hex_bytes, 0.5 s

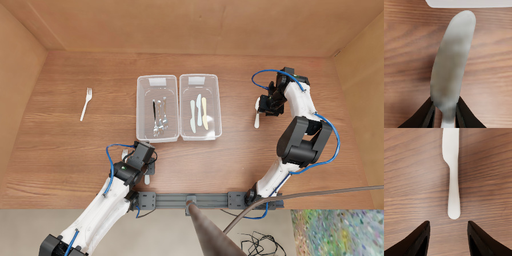R 360 813 354, -8 100 -2, 97 7 -22, 39. L -161 847 124, 1 96 29, 100 -2 3, 20. Camera 899, 4 95 32, 100 -4 0

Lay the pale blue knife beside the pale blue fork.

80D8058727B47F27C89687DE7FF8A27FD7EB814FFF
